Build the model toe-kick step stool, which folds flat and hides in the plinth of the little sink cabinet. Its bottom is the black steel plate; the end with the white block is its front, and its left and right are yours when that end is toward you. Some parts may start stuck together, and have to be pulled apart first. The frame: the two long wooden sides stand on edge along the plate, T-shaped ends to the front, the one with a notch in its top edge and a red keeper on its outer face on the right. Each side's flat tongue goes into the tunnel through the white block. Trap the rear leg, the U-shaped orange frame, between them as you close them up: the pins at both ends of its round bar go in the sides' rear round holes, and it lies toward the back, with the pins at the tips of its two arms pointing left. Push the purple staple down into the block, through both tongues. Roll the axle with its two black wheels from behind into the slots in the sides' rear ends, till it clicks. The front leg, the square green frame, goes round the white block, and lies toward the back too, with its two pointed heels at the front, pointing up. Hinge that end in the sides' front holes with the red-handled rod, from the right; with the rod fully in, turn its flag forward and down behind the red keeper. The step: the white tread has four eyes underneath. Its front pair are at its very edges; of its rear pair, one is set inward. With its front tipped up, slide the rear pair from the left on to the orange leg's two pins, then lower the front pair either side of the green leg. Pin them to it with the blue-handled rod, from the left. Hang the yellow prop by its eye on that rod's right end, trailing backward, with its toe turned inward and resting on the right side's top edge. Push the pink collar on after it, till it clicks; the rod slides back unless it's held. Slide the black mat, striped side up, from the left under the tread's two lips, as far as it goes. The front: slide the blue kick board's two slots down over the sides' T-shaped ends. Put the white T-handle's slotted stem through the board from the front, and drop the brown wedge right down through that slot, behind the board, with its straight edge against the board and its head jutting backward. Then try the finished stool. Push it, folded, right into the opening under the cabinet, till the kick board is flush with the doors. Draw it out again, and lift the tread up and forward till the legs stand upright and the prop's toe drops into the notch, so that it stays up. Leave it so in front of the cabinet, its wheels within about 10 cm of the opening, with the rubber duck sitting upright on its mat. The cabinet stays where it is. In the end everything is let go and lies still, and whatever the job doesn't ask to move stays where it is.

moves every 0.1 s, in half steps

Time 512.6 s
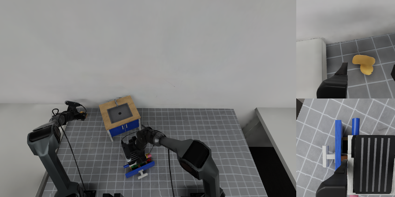C551 R483720321476597490459499591084 L384728397505577563597511479074

R491502522
R491502522
R493502518
R495502514
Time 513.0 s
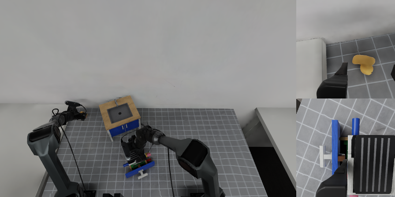C551 R483720323476597490459499591084 L384728397505577563597511479074

R497500512
R497500512
R495500514
R497502512
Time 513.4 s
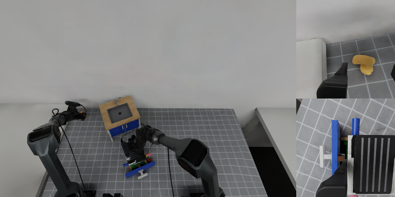C551 R482720323477597489459500591084 L384728397505577563597511479074

R499502510
R498502508
R498502506
R498500506
R498502506
R496502506
R496502504
R498502504
R498502506
R498500506
R498502504
R496502504
R496500504502500500516 L500514510
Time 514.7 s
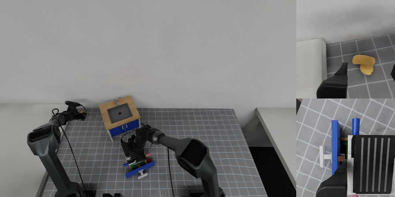C551 R482720323477597489459500591084 L384728397505577563597511479074

R496500504502500500516 L501528518
R498500506502500500513 L501538524500498500500
R498488504 L501542526
R498482502 L505534524
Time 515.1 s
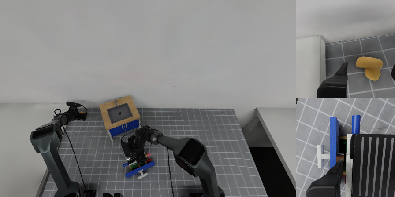C551 R482723324478597489458501591098 L383735400504577563598511481074

R498482500 L509528522500500498500
R504458504 L511522517
R512438507500502502500 L511518515
R531444526490512504500 L511516511
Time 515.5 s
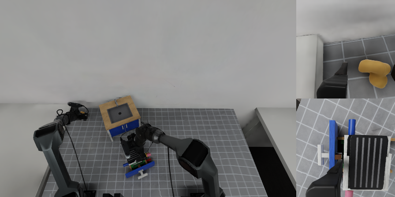C551 R482716325475596491459498591098 L383739402504577563598510482074

R550460546478520505500 L511514511
R544480538478518505500 L510510509
R542496540476518509500 L510506507
R544510542475520513500 L510502503
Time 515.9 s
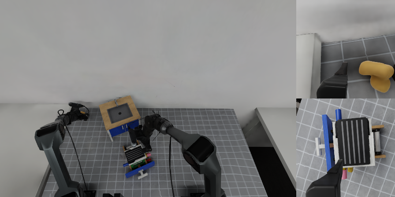C551 R490712334470594486469505595098 L383741403504577563598510482074

R536514532477518511500 L510500503
R540516540477520513500 L510500503
R542516546477522517500 L510500501
R534514534481518517500 L508500502
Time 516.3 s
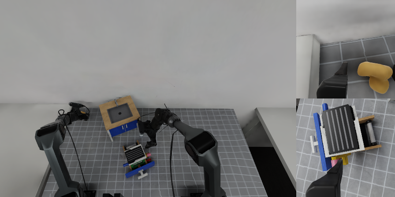C551 R497714343460590481481513597098 L384741404504577563598510481074

R540516540483520519500 L504500502
R544518544483522521500
R538518536483520519500
R544522540485522521500 L502500500500500500495
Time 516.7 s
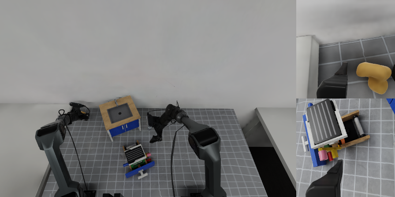C551 R504716351449584481492517598098 L384741404504577563598510481073

R542520540487520523500 L502500500500500500495
R542520540489520523500 L500500500500500500490
R527514521491512514500 L500500500500500500490
R521514513493510512500 L500500500500500500490
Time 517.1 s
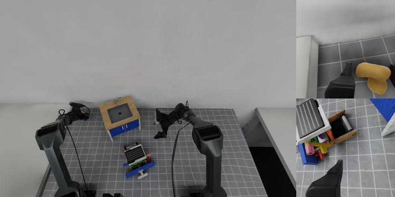C551 R511719359440578485501520598098 L384741404504577563598510481060

R519512511493510512500 L498500500500500500490
R517514511493508512500 L498500500500500500490
R521516511493510512500 L500500500500500500490
R516514505493508510500 L500500500500500500490
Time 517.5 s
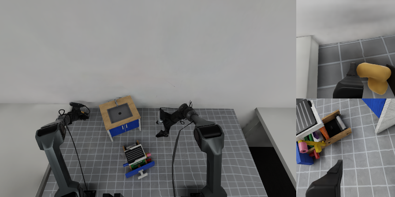C551 R514721362435575488506520598098 L384740404504577563598510481049

R512510503495506510500 L500500498500500500490
R510510500494504508500 L500500498500500500495
R510512500492504508500 L500500498500500500495
R510512500492506508500 L500500498500500500495
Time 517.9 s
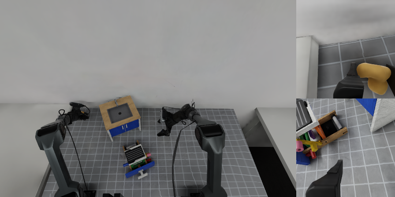C551 R517722364433573490508520598098 L384740404504577563598511481048

R508510498492504506500 L500500498500500500505
R502506494494502506500
R500506490494500504500
R498504490494500504500
